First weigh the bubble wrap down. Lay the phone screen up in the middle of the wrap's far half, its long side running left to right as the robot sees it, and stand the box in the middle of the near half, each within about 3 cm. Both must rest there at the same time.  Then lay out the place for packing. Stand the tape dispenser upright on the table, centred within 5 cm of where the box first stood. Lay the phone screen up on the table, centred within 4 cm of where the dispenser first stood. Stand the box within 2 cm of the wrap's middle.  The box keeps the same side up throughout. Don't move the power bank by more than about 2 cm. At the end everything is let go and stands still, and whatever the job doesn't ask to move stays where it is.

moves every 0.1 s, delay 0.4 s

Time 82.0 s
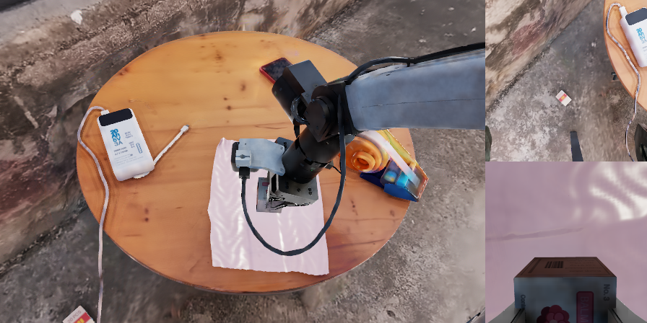C554 R520628322468595501504501600039 L401554306497588547600500507098

hold
hold
hold
hold
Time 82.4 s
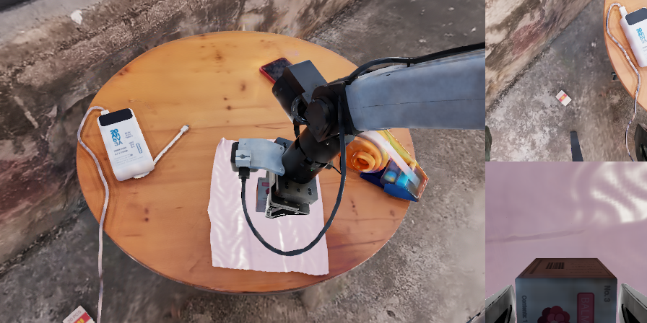C554 R519627321467594500503501600070 L401554306497588547600500507098

R502490501500500500527
R504480500500500500527
R505467501500500500515
R504455503
R504449503
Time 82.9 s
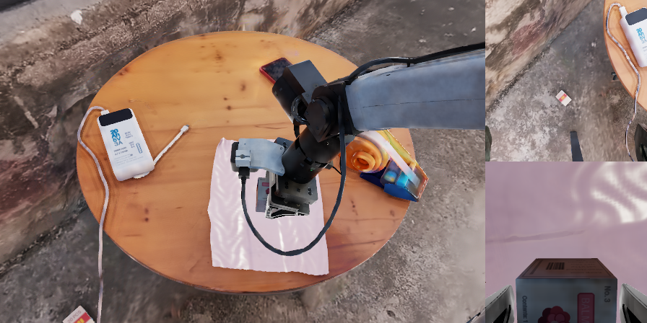C554 R519627321467594500503501600071 L401554306497588547600500507098

R506450499
R507458495
R507463494
R506470494
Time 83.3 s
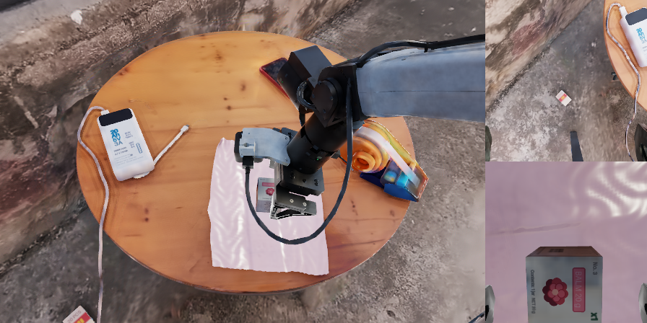C554 R520620322467594500504502600097 L401554306497588547600500507098

R505475495
R503481496
R501486497
R500488499
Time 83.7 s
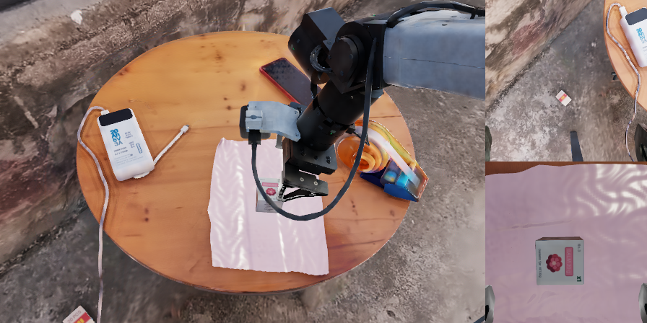C554 R522609323467594500504501600097 L401554306497588547600500507098

R499489500
R499488501503500502500
R499489502503500502500
R499490502503500502500
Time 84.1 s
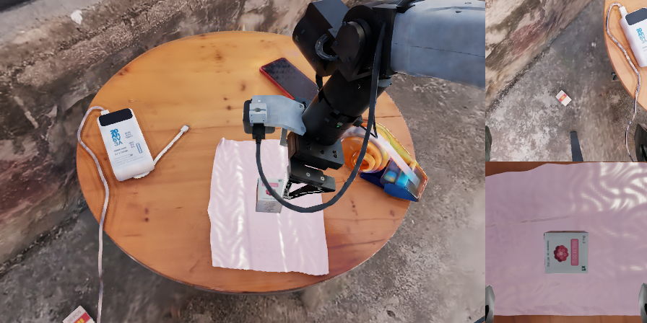C554 R523606321468595498504503600097 L401554306497588547600500507098

R499493502
R499498501
hold
hold
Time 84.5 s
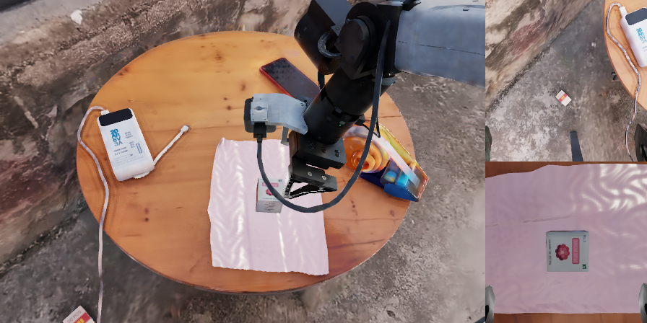C554 R523604321467595499504502600097 L401554306497588547600500507098

hold
hold
hold
hold
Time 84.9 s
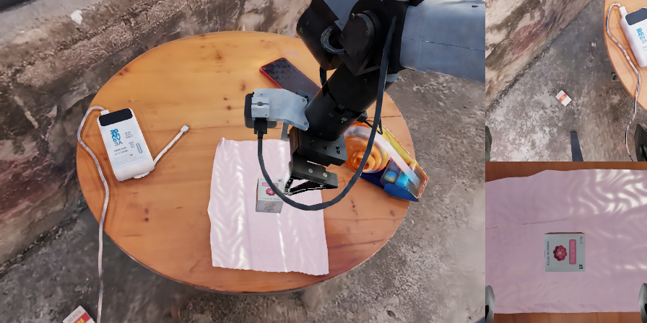C554 R523603322467594500504501600097 L401554306497588547600500507098

hold
hold
hold
hold
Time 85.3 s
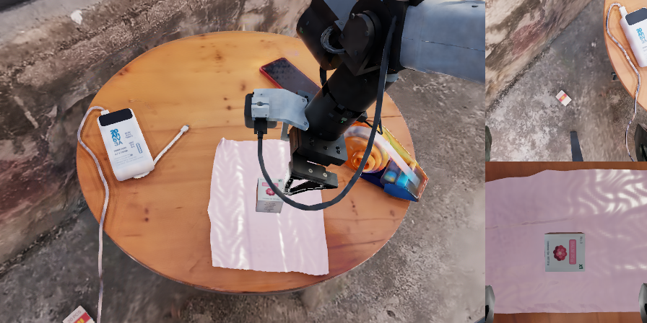C554 R523603322467594500504501600097 L401554306497588547600500507098

hold
hold
hold
hold
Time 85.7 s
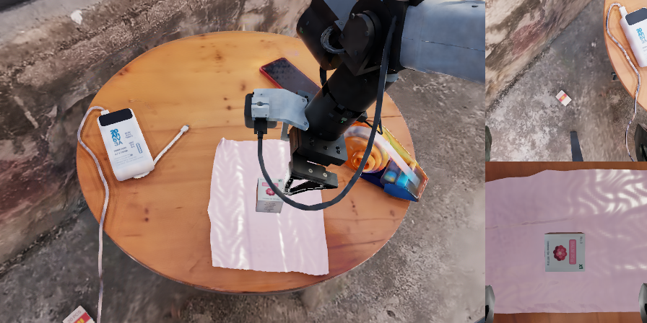C554 R523603322467594500504501600097 L401554306497588547600500507098

done
